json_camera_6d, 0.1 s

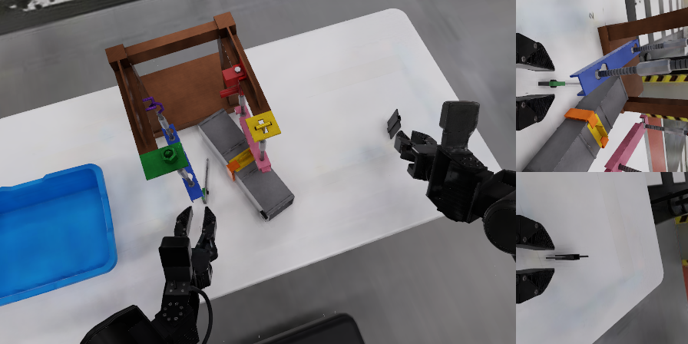R 328 -74 802, 2 -42 91, 100 1 -1, 22. L -123 88 758, 1 -63 77, 100 1 0, 27. Camera 817, 0 -35 -94
{"right": {"position": [0.328, -0.074, 0.802], "rotation": [0.008, -0.906, -0.422, 1.000, 0.015, -0.012], "gripper": 0.022}, "left": {"position": [-0.123, 0.088, 0.758], "rotation": [0.007, -0.773, -0.635, 1.000, 0.010, -0.001], "gripper": 0.027}}

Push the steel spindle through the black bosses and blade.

{"right": {"position": [0.328, -0.076, 0.819], "rotation": [-0.005, -0.907, -0.421, 1.000, -0.007, 0.005], "gripper": 0.022}, "left": {"position": [-0.123, 0.088, 0.758], "rotation": [0.008, -0.773, -0.635, 1.000, 0.010, 0.000], "gripper": 0.027}}
